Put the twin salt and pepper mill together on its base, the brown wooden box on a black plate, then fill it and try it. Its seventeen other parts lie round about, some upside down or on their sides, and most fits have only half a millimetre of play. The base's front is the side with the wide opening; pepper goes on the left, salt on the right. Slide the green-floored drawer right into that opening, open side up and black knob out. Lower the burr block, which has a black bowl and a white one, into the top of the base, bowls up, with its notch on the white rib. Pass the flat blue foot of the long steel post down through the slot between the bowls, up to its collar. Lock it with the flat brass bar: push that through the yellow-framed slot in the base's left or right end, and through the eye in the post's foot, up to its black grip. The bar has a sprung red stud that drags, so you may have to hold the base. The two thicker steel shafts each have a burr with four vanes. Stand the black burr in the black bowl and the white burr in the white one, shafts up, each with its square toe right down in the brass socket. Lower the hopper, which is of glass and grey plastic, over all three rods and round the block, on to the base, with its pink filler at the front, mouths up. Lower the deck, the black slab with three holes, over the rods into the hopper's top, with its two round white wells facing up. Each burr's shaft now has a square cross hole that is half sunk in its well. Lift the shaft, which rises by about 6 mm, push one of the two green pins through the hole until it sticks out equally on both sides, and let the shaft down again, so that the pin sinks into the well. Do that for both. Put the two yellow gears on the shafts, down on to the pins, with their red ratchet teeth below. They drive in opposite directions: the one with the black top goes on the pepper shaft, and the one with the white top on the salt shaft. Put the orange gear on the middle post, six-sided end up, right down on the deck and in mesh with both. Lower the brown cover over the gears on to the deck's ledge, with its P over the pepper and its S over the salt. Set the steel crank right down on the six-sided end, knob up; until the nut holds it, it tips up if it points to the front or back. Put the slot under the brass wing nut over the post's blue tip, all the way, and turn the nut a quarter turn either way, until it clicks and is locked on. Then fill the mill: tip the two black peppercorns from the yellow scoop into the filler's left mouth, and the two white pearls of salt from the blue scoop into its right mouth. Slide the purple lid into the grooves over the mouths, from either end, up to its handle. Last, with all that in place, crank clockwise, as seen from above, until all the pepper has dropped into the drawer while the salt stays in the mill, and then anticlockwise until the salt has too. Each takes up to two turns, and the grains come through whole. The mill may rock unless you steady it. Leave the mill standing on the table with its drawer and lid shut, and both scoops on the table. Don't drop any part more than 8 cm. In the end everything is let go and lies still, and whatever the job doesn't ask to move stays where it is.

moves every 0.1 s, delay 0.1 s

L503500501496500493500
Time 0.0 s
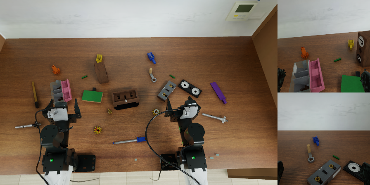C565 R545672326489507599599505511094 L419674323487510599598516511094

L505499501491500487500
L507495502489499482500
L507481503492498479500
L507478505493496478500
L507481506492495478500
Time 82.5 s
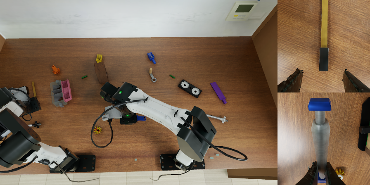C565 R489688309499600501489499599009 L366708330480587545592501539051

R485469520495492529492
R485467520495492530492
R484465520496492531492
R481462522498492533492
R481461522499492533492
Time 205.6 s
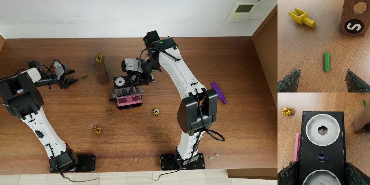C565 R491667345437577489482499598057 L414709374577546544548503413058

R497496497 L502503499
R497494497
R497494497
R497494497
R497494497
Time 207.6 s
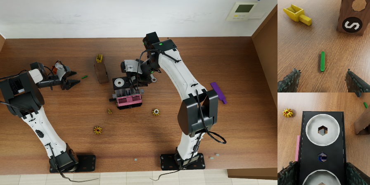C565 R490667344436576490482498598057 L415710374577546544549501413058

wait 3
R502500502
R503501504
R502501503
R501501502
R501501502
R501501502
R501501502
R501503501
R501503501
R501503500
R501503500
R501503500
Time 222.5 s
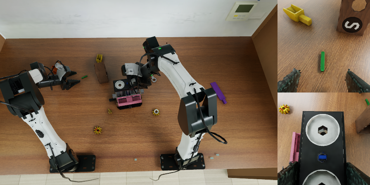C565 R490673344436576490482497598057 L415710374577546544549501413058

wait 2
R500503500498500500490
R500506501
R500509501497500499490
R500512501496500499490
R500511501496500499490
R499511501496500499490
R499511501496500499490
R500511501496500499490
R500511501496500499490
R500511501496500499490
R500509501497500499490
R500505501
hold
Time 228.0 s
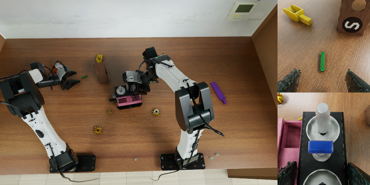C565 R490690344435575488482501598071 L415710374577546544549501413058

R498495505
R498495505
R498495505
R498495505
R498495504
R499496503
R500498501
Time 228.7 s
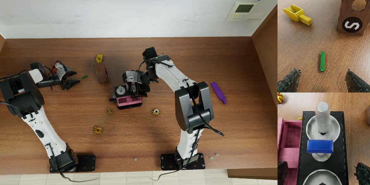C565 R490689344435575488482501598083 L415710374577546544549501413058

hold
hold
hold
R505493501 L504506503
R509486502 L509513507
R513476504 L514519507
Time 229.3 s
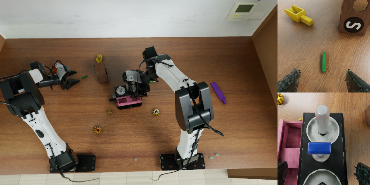C565 R490688344436575487482502598083 L415710375577546545548504413058

R516471506503500501500 L517525503495499498500
R513476507504500502500 L513524498493499497500
R512477505505499502500 L507519495492498497500
R511476503505499502500 L502514496494498498500
R511474504505499502500 L501512497495499499500
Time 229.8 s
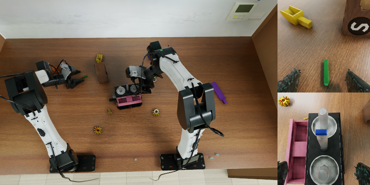C565 R495681345436576486483505598083 L419713378577545545548505412058

R510475504505499502500 L501511496496499499500
R508477504505499502500 L501511497496499499500
R507481503505499502500 L501510497496500499500
R507483502505499502500 L501507498
R507484501504499502500 L500503499
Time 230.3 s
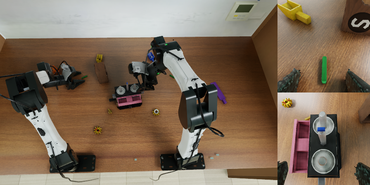C565 R497675346437576486483504598083 L420716377577546544549501413058

R507483502504499502500
R506483502505499502500
R505487502504499502500
R504491501503500502500
R503492501503500502500
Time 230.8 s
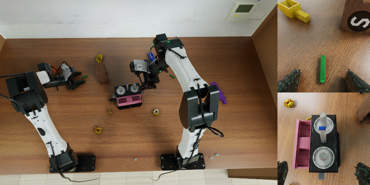C565 R499672346437576486482503598083 L420716377578546544549500413058

R503493501503500502500
R503493500503500502500
R502493500503500502500
R501493499503500502500
R501494498
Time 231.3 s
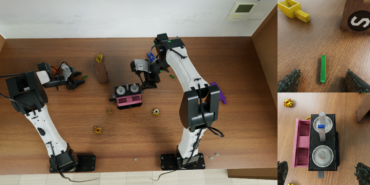C565 R499672346436576487483502598083 L420716377577546543549501413058

R501495498
hold
R500503499
R500504499
R500503499
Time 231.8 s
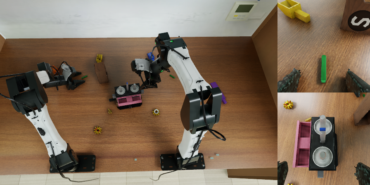C565 R500669346435575489483500598083 L420716377577546543549501413058

R500502500
hold
hold
hold
L500500500500499500460
L500499500500499500460
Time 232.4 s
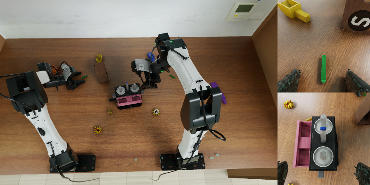C565 R500670346435575488483500598083 L420716377577546544549501413048

L501500499500500500462
L501500499500500500481
L501500499499500500495
hold
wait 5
R504497496503502495487 L501485498
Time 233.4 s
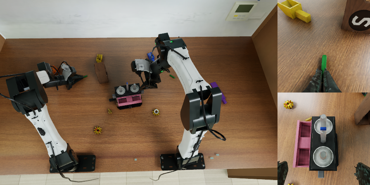C565 R500670346435575488483500598083 L419716377577546544549502413005

R507493493506505490487 L502470497
R509491490507506488492 L501462499
R510491489507508488486 L502450501505500501496
R508497489507510488486 L504444500506501500496
R508501489506511488493 L506442498506502500496
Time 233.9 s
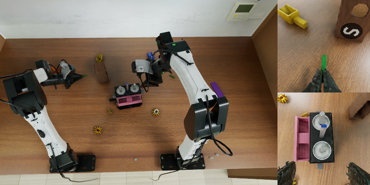C565 R502666345440580500488491599061 L421709375577548541549497413005

R507501489506513489487 L508442497506503500496
R506501491507514491487 L508441498508503500496
R505503492507515492493 L508439499509503501496
R504504492507516494492 L509438498510503501496
R504505492507517495492 L511438496511504501496
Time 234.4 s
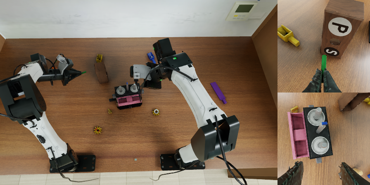C565 R502665342448583519500477597043 L425693370579549538547492412005

R504505492506517496500 L512440495510504501496
R503506493506517498494 L514442492510505501496
R502507495507518500494 L516443490511505501496
R502508495506517500500 L516446490511505501496
R502507494506518502495 L519449486510506501496
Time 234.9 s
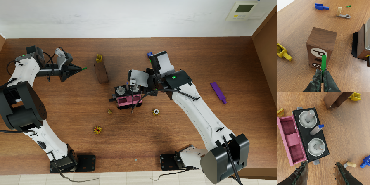C565 R501665340452578539516464592033 L431676365580549535543493410005

R502507495506519503495 L522453483510506500496
R503507495505517503500 L520458484510506500496
R503507497505518505500 L523463480509506500496
R501508497507519507500 L526468476507507499496
R502508497505517506500 L523475478506506499496
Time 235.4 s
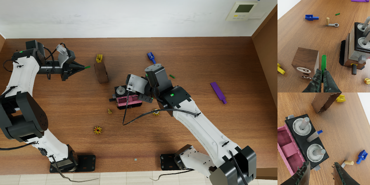C565 R498665338452569555534456583028 L439663358582548531537497407005

R503508496504518508500 L524484476505506498496
R502507498506519511500 L526491473504506498496
R500509496507520514500 L529499471503507498496
R500510497506521515500 L527501473504506498496
R501512498504521516500 L522510478503505498496
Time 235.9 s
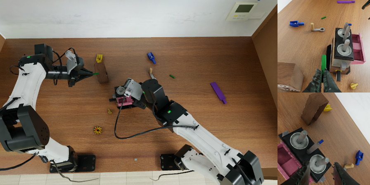C565 R494666336452553570554455571028 L451661348584548524528499404005

R501512499504521517500 L518517482502504498496
R501513499503520518500 L514520485501503498496
R500514499503520519500 L512520486501502498496
R498518499502519519500 L510517488502502498496
R498523499500518519500 L509515490502501498496
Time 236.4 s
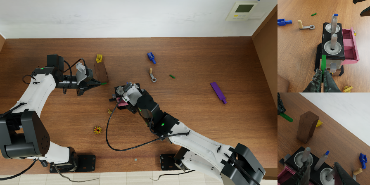C565 R489667334452531582576468556028 L457672342585548520522500403005

R497524500499518519500 L508513492502501498496
R497524501499517519500 L507511492
R497524501498515517500 L505508494
R499523500498514515500 L504504495502501498496
R501519500498512511500 L503500496502501498496
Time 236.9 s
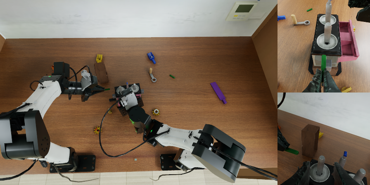C565 R483671334457515589589490545028 L460680339586548519521499402005

R504517503498510506500 L503498498502501498496
R506514506498508503500 L502497499503501498496
R505512507498506502500 L502497499503501498496
R503510507499505502500 L502497499502501498496
R501508508499505502500 L502497498502501498496
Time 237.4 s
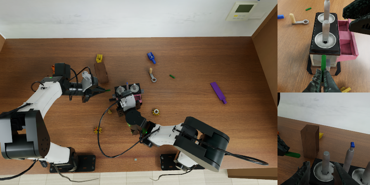C565 R481675335461513591592498540028 L460681338586548518521499402005

R501507509499505502500 L502497499503501498496
R502503509500505502500 L502497499502501498496
R502498508500505503500 L501497499502501498496
R502497506500504502500 L501497499502501498496
R502497506500504502500 L501497499502500498496
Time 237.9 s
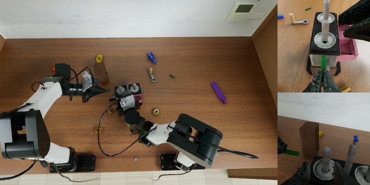C565 R481678336461513591592499539028 L461681338586548518521499402005

R503497505501504501500 L501497499502500498496
R503497505501504501500 L501496499
R503499504500504501500 L501495500
R502499503500503501500 L500496500
R502499502 L500498500
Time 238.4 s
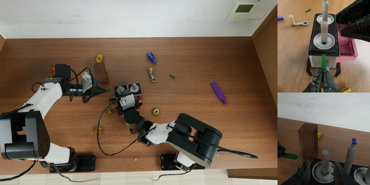C565 R481677337463513592593500537028 L461681338587547518520501402005

hold
hold
hold
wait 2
R499502504 L504504501
R498503507 L508508502
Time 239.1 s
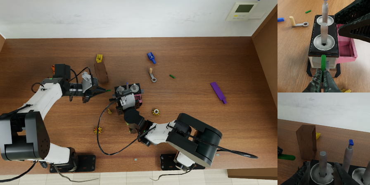C565 R481677337465512593594501535028 L461680338587546519521502402005

R496503509 L512511501
R494501508 L512512500497501501496
R493500505 L509511499496500501496
R493500504 L507511500496500501496
R493500504501497500500 L507512501496499502496
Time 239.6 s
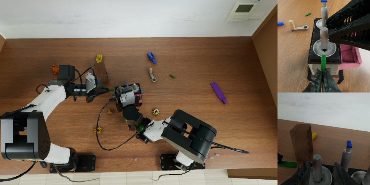C565 R481679341468513594595500533028 L465682339588544519519504402005

R493500504501497500500 L507511501496499502495
R493501504501497500500 L508511501495499502495
R492501505501497500500 L508510501496499502496
R493500505501496500500 L507510502496499502496
R493499502500496500500 L504511501496499503495
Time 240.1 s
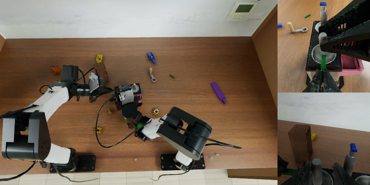C565 R481680344468513594595501532028 L468682339588544519519504402005

R494499500500496499500 L501510501496499503496
R494499498501496499500 L500510501497499503495
R495500498500496499500 L500509501497499502495
R495500498500497499500 L500509501497499502495
R495500498500497499500 L500508501498500502495
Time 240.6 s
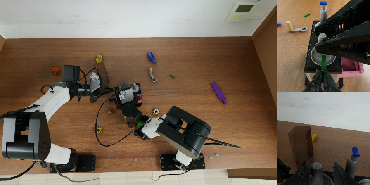C565 R480680344468512594595501533028 L469683339587545519520502402005

R496500498 L500506501
R497500498 L500503501
R498500499
hold
hold
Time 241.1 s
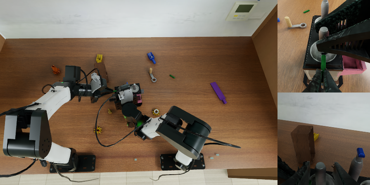C565 R479680344466513593594501535028 L469685340587546518520501402005

hold
hold
hold
hold
hold
R500499500501500500495
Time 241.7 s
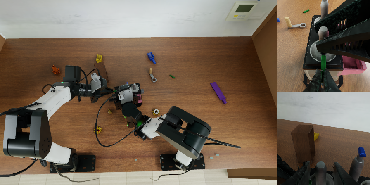C565 R479680344465513593594500535028 L469685340587547518520501402005

R500499500501500500495
R500499500500500500495
R500499499500500501495
R500499500500500501495
R500499500500500501495
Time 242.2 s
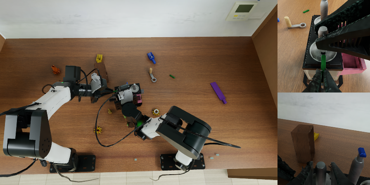C565 R479680344465513593594500535020 L469685339587547518520501402005

R500499500500500501495
R500499500500500501495
R500499500500500501495
R500499500500500500495
R500499500500500500495
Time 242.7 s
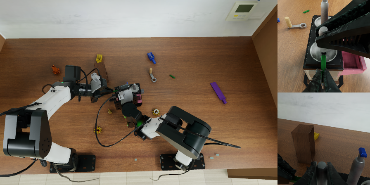C565 R479680344465513593594500535012 L469685340587546518520501402005

R500499500500500500495
R500499500500500500495
R500496499501500501509
R501492499502500502500
R501492500
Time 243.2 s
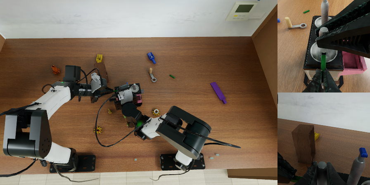C565 R479680344465513593593500535011 L469685340587546518520501402005

R501493500
R501493500
R501493499
R501493499
R501493499
R501494499
R501496500
hold
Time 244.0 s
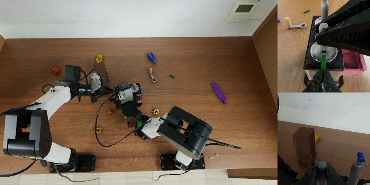C565 R479678344465511593594501535012 L469685340587546518520501402005

hold
hold
L502499500
L504499501499501500496
L503499501
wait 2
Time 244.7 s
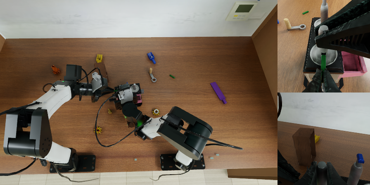C565 R479678344465511593594501535012 L470684340587546517519501402005

hold
L502500500
L503500500
L505500500
L505500501
L503501502
L502501501
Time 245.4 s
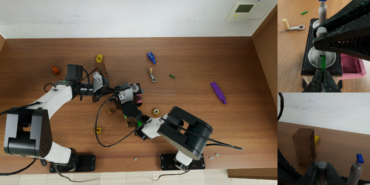C565 R479678344465511593594501535012 L471684340587547516518500402005

L502501501
L502501500
hold
hold
hold
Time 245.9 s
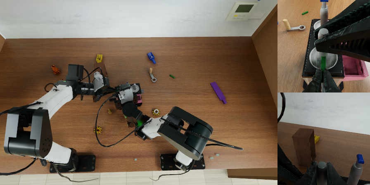C565 R479678344465511593594501535012 L472684340587547517518501402005

hold
hold
L502501499
L504501500
L505501500
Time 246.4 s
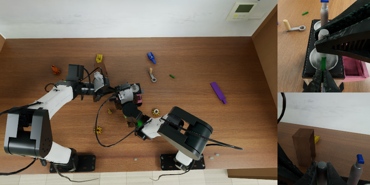C565 R479678344465511593594501535012 L472684340587546517519501402005

L506501500
L506501500
L506501500
L506501500
L506501500
